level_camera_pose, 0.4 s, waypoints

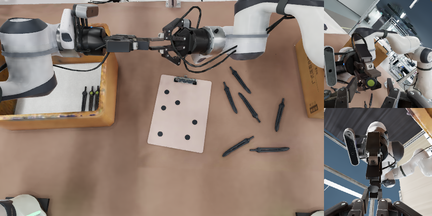R -50 499 361, -84 -42 -33, -7 70 -71, 20. L -72 499 362, 100 9 -3, 5 -70 -71, 56. Camera 853, -5 94 33, 100 6 0
R488625340416458467493570429020 L482625341600509497505430429056

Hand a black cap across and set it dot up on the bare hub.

R488625340416458467493570429000 L482625341600509497504429429002
